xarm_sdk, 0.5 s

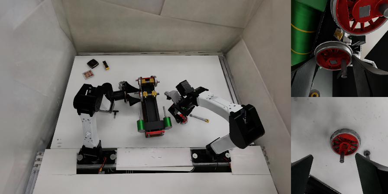R 214 -165 65, 9 26 -96, 74 -66 -10, 81. L 326 79 122, 22 -97 -4, 39 5 92, 66. Camera -178 44 953, 51 0 -86, -1 -100 0
right.set_servo_cartesian([214.4, -165.2, 65.2, -173.8, -14.7, 46.9])
right.set_gripper_position(721)
left.set_servo_cartesian([326.3, 79.2, 122.5, 92.3, 22.8, 13.7])
left.set_gripper_position(586)

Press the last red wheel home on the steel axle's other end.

right.set_servo_cartesian([226.6, -178.3, 67.2, -179.9, -15.0, 45.7])
left.set_gripper_position(456)
